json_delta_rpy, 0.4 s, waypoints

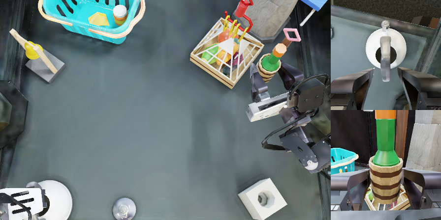R 35 -228 240, 95 31 -8, 31 -95 1, 40. L -236 283 146, 1 0 -100, -22 98 0, 39. Camera -242 -14 848, 29 0 -96, 0 -100 0

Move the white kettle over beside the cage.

{"right": {"position": {"x": 0.0, "y": 0.0, "z": 0.1}, "rotation": {"roll": 0.1, "pitch": 0.0, "yaw": -0.1}, "grip": 0.00}, "left": {"position": {"x": -1.8, "y": -2.6, "z": -32.2}, "rotation": {"roll": 0.0, "pitch": 0.4, "yaw": 1.0}, "grip": 0.66}}
